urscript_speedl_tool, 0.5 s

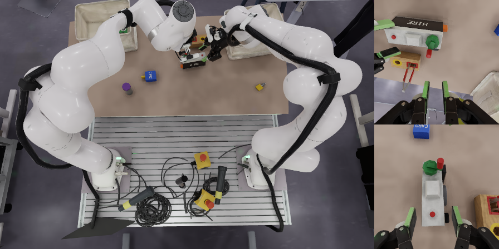R 74 987 660, -69 71 -13, -19 0 98, 62. L -33 885 661, -6 92 38, -95 6 -31, 20. Camera 1069, -1 96 28, 100 1 0

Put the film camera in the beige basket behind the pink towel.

speedl(in_tool([0.049, 0.004, 0.019, 0.01, -0.75, -0.02]), a=5) # right
rq_move(33) # right
speedl(in_tool([-0.126, 0.219, -0.036, -0.12, 0.69, -1.03]), a=5) # left
rq_move(0) # left
